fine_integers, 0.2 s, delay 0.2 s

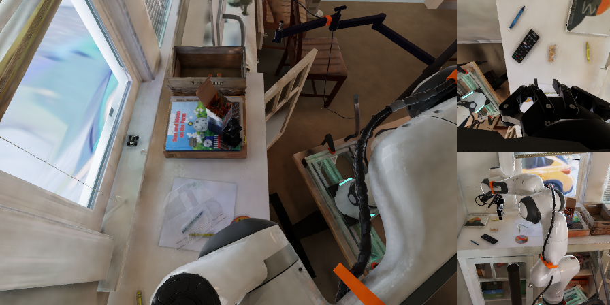R 603 86 156, 0 2 -100, 92 -39 -1, 44. Camera 555 57 744, -15 -42 -89, -94 33 0
60286,8606,15561,-26066,-17253,-133,4398

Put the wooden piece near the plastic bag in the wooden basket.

66797,13382,7340,-26487,-16793,26,4382
